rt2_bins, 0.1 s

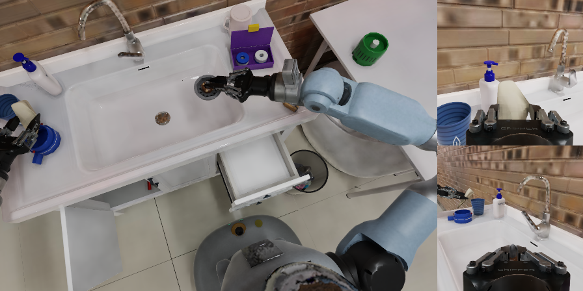R 560 -30 737, 55 78 -29, 82 -58 1, 13. L 648 470 713, 87 -40 -28, -41 -91 0, 48. Camera 201 73 1339, 28 -10 -95, -34 -94 0

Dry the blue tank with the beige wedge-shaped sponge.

0 128 128 128 128 128 128 255 128 134 125 125 124 129 242
